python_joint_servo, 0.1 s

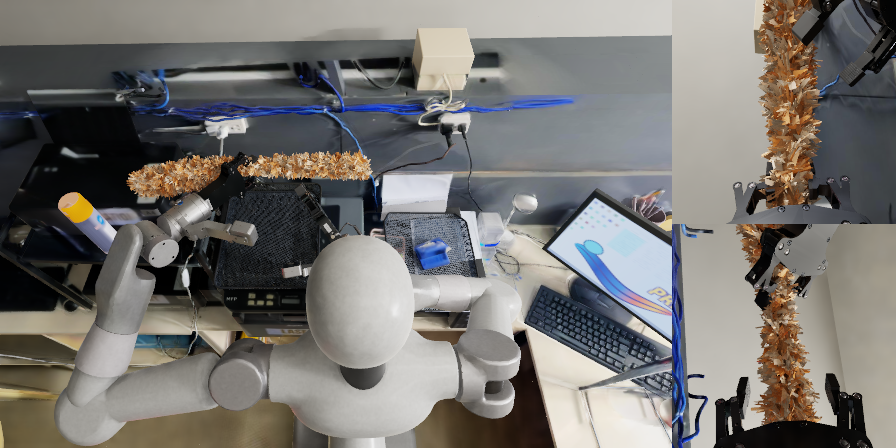R joints 51 20 -74 -125 -86 44 19, 356 129 599, 59 56 58, -66 -8 75, 69. L joints 52 79 -86 -125 -28 -7 -35, 396 234 633, 77 -64 -5, -12 -7 -99, 26. Camera -165 36 1277, 54 2 -84, 1 -100 -2
right.servo_j([0.897, 0.351, -1.284, -2.182, -1.504, 0.766, 0.324])
right.gripper.move(0.069)
left.servo_j([0.900, 1.383, -1.494, -2.177, -0.483, -0.119, -0.614])
left.gripper.move(0.026)

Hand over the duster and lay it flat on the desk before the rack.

right.servo_j([0.885, 0.440, -1.342, -2.253, -1.514, 0.812, 0.306])
right.gripper.move(0.070)
left.gripper.move(0.000)
